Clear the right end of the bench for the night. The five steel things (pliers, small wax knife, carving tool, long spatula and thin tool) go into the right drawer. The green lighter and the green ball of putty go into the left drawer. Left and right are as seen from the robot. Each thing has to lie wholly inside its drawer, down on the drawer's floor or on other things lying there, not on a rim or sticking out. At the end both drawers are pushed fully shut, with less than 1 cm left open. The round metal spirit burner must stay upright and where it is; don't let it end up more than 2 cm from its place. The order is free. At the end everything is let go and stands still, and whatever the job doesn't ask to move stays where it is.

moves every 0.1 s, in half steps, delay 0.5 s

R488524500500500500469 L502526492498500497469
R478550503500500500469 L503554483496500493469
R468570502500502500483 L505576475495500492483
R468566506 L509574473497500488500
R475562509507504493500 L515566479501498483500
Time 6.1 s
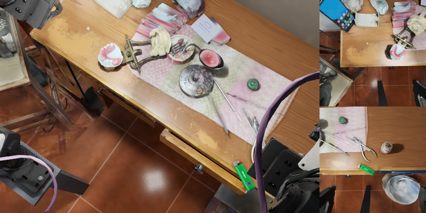C573 R558647268530588536581496442090 L445648350528587540581502441090

R479562511509506492500 L517566482501498480500
R482562512509506492500 L520566482501498480500
R483562514509506492500 L520566482501498480500
R483562514509506492500 L520568482501498480500
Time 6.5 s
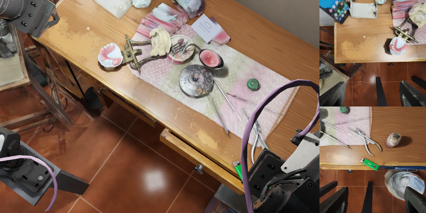C573 R551660267525590534583498444059 L444662346528589536581498441060

R481564515507506493500 L520568482501498480500
R481562515507506493500 L522568483501500480500
R481562515509508492500 L522566483501500480500
R482564512510508493500 L524566482501500480500
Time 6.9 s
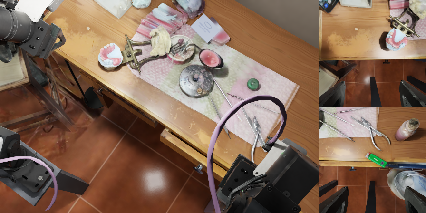C573 R546672267525590535583498444059 L444674342531589534582493443060

R482564512510508493500 L524566482501500480500
R483562514510508493500 L525566484501500480500
R480562518510508493500 L523568485500500478500
R480562518510508493500 L523566485500500478500
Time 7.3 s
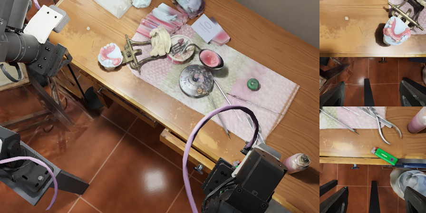C573 R540685268525590535583498445059 L445689338536588532582487444060

R482564516510510493500 L523566485503500479500
R483564518510510493500 L526566488503500479500
R483564518510510493500 L527568490503500479500
R484564520512510492500 L531562496506500480500
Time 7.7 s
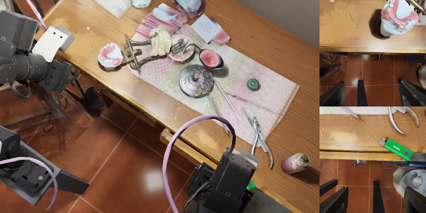C573 R533698268524590535584499445059 L446703333540586530582481445060

R486564523514510493500 L534556504507500478500
R494564528516510492500 L539540515513500480500
R501560535518510491500 L540530524515498479500
R511552543522510490500 L541520530517498479500
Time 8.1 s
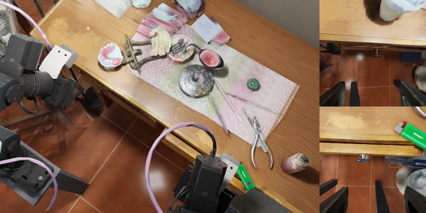C573 R527710268524591534584498446059 L447717328545585528581475447060

R516540550526508488500 L541516533518498481500
R517516548527508490500 L534502530518498484500
R518508550527506490500 L532498531519498485500
R519506547524504489500 L529498529517498486500
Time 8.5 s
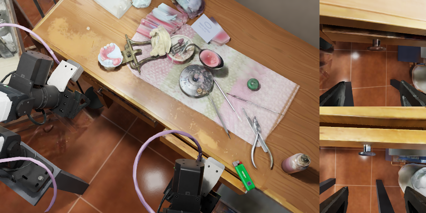C573 R523724267525591533583497445059 L449729326548584526580471447060

R520514535518504491500 L523508521512498490500
R516508525515504490500 L516504513509498492500
R516500525515502490500 L515498516509498492500
R517500522513502491500 L515498516510498493500
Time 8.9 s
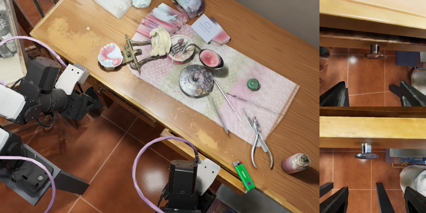C573 R524732271528589537582498443059 L452733328552580531579469447060

R516506518511502491500 L514506510507498496500
R516508513508502490500 L513508508505498497500
R518508512508502490500 L513506513506498494500
R518506512508502490500 L514504515507498493500
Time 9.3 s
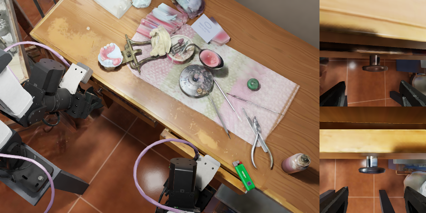C573 R525735274529586541582500443059 L455736331554577534578469446060

R515502509506502491500 L513500513506498494500
R515496505505502492500 L512494511507498496500
R514492503505502492500 L510490512507500496500
R514494500503502493500 L507492507
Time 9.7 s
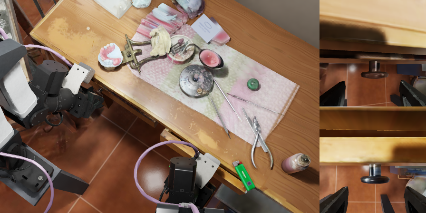C573 R525737276530585543582500443059 L456738331554577535578469446060

R512496500503502493500 L505496504
R512496497501502494500 L505496504
R509498496 L504496502
R507500496
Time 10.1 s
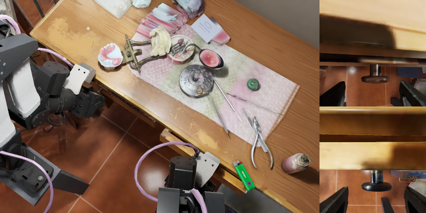C573 R526738277531584545582501443059 L457738332555575536578469446060

hold
hold
hold
hold
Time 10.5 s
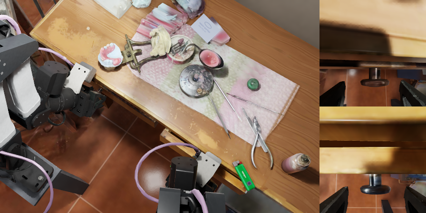C573 R527738277532583545581500442059 L457738332555575537578469446060

R501502504500500500460 L502500503500500500465
R501502509500500500460 L505500504500500500465
R501500509500500500460 L505500504500500500482
R508500502498502497470 L503500505500498500494
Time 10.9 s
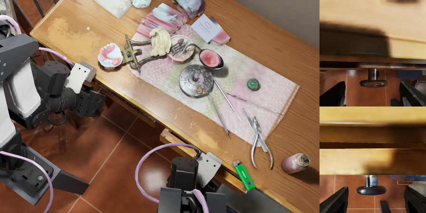C573 R528737277533583545581499442059 L457738332556575537578469446060

R498500489493502500470 L493500490495500503494
R490500478489502502470 L482500476488502508494
R478502459483502506490 L471502459482506512504
R469502441478504510490 L459502445477508515500
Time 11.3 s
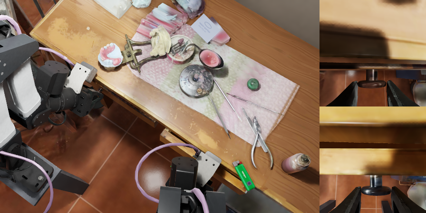C573 R527737277532583546582501443032 L458738332556574536577468445032

R460502428475504514490 L456504436474510515500
R457502423472504516490 L454504432474512515500
R455504420472504516490 L452504431472512516500
R455504420470504517490 L452506426470514517500
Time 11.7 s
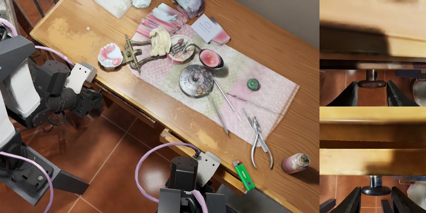C573 R526737276531584544582500443032 L456738330554577533578469446032

R456504421472506516490 L451506425470514517500
R460504428472506516490 L453506428473514517500
R465504435474506515490 L456506433473512517500
R476504449479506511490 L467506450480510513500
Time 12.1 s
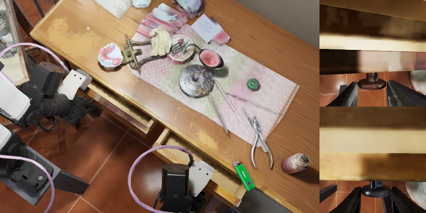C573 R519737267524590535582500443032 L450737322549584522578468447032

R477504453480504510490 L471506452482510512500
R479502457483504511490 L472506454482510512500
R478502455482504512490 L472506454482510512500
R479502457482504512490 L473506455482510512500
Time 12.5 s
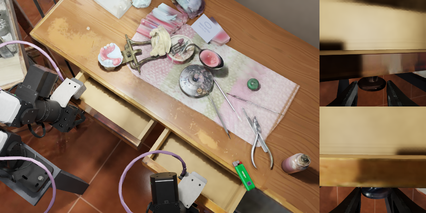C573 R514737259519594527583499444032 L445737314543590511578468446032

R480502458482504509490 L473506455482510512500
R480502458482504509490 L472506454482510512500
R480502458482504509490 L471506452480510513500
R481502460483504511490 L471506452480510513500
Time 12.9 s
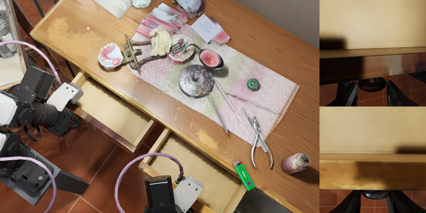C573 R511737256517596523582500443032 L442737311541591506578469446032

R484502465485504510490 L474506457482508512500
R486504468487504509490 L477506460483508511500
R489504472486504507490 L479506464485506510500
R489502472487504506490 L479506464485506510500
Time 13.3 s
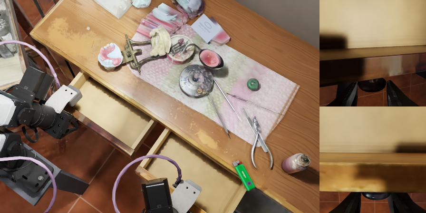C573 R510737254515597521582499443032 L441737309539592503578469446032

R489502472487504506490 L480506465487506509500
R490504473487504506490 L480506465487506509500
R492502477487504506490 L481506467486506507500
R496502479489504505490 L483506470487506506500
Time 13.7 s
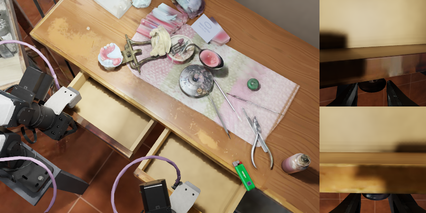C573 R509737253514597520582499443032 L440737308538593502578469445032

R496502479489504505490 L485506474488504508500
R498502482491504504490 L487506477490502507500
R497502485492504503490 L490506480492502505500
R500502488 L491506482493500504500
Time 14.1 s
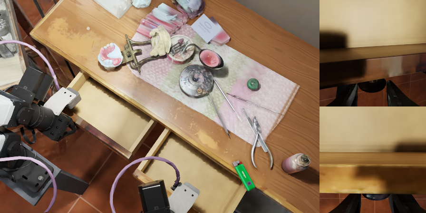C573 R509737252514597519582499443032 L440737307537593500578469445032

R502502492 L493506486495500503500
R505502492 L494504487
R504502495 L494504487
R504502495 L494504487
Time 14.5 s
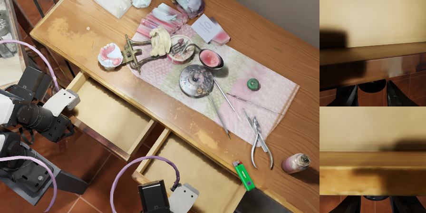C573 R508737251512598516582499443032 L439737306536593498577469445032

R504502495 L495506484494500502500
R504502495 L496504486
R504502495 L494504487
R504502495 L495504489
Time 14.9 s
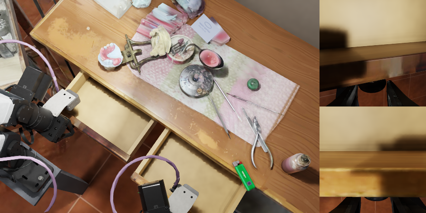C573 R507737250511598515582499443032 L439737306536593498577469444032

R504502495 L494504487
R504502495 L494504487
R504502495 L495504489
R504502495 L494504487
R502502496499500498514 L494504487497500502514
R502502496500500500511 L495504489497500502508
R502502496500500500509 L498502494
R500498514506492498500 L514494525510496493500
R498494530511490498500 L522492538513496491500
R495492539516490499500 L521492536513496491500
R495492537514492500500 L518492531512496492500
R494472530508492505500 L517492530510496493500
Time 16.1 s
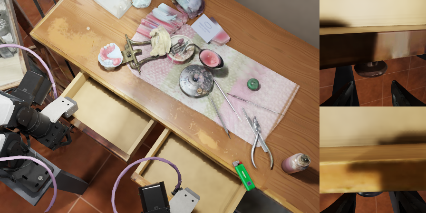C573 R508739246511599509579496439042 L435739299531595489578468446040

R491454520498494508500 L515492526507498493500
R489436509490496511500 L509494518504498495500
R491432489480498513500 L505496508
R495428474474498512500
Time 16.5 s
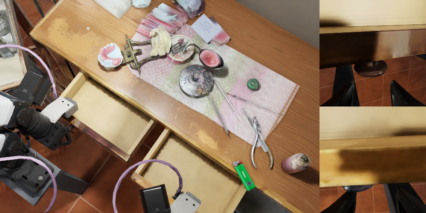C573 R508739245512599509580496440042 L436738302532594492578469445040

R502422470473498510500
R501428473477496508500
R513436491483504506500
R523444506484510505500
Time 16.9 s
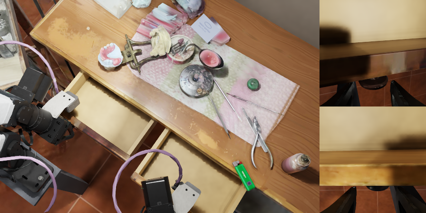C573 R507730253508599514581502441042 L438737305534594497577470444040

R520460506487510506500
R524474525492516505500
R530488535493522507500
R542490554495530508500
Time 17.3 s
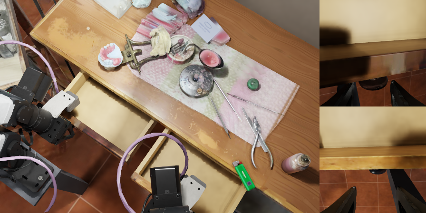C573 R509718253505600508580500440042 L438737305535594497577470444040

R545490569502534506500
R545490576505534504500
R546490578505536504500
R549490578505540504500
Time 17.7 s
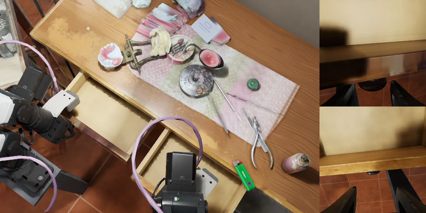C573 R515713256505600501573497431042 L438737305535593496577469445040

R549490575505542504500
R549492575505544504500
R548492574505544504500
R547494572503544505500
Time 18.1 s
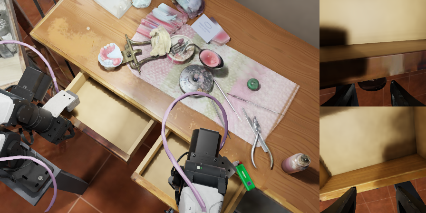C573 R523713266504600498560496420042 L438737305535593496577469445040

R548494569503546505500
R545494566502546506500
R545496561500546507500
R544496560498546508500
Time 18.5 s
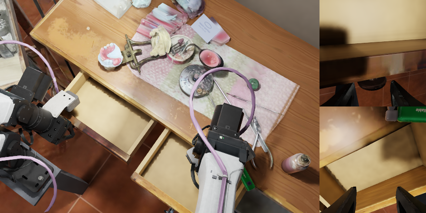C573 R532712278504600498543496410042 L438737305535594496577468445040

R543498558498546508500
R542498556497548509500
R542498554497548509500
R542498554497548509500
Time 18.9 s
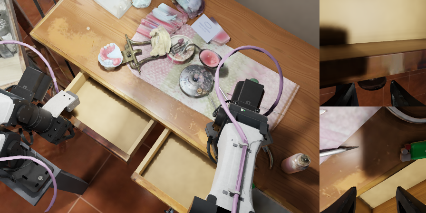C573 R543711291504600500521499402042 L438737305535594496577469445040

R540500550497546509500
R521502529495536510500
R517504522495532510500
R513504516492530510500
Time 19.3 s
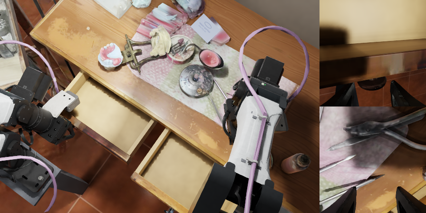C573 R551710301503600500503500400042 L438737305535594496577469445040

R517504522494528509500
R512506518494526509500
R508510509494524509500
R503514505494522509500
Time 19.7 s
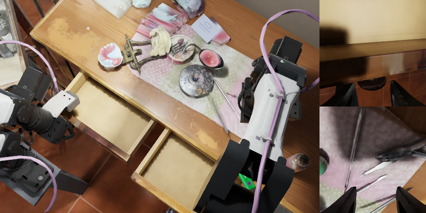C573 R558709309503600501486501401042 L438737305535594496577469445040

R503516505494522509500
R503516505495520508500
R504514507495520508500
R503514505497520509500
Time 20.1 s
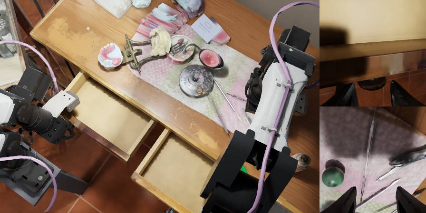C573 R562709315502600501476501403042 L438737305535594496577469445040

R503514505497518509500
R499512498495514508500
R494512494495510508500
R491510494495508508500
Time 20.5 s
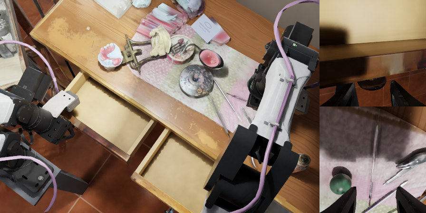C573 R563710316501600500469500405042 L438737305535594496577469445040

R492510495497506507500
R492510495497506507500
R492510495497506507500
R494510494496506505500
